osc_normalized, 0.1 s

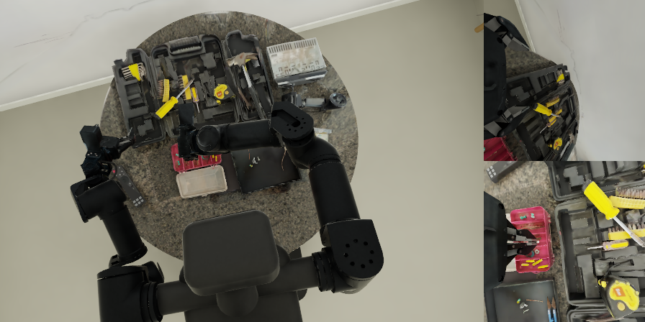R 347 90 72, 0 0 -100, -8 -100 0, 2. L 460 324 144, 77 -24 -59, -28 -96 2, 107. Camera 194 -41 1270, 7 -2 -100, -18 -98 0

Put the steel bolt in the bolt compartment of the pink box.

[0.008, 0.008, -0.014, -0.001, -0.002, 0.004, 1.00, 0.000, 0.000, 0.000, 0.000, 0.000, 0.000, -1.00]
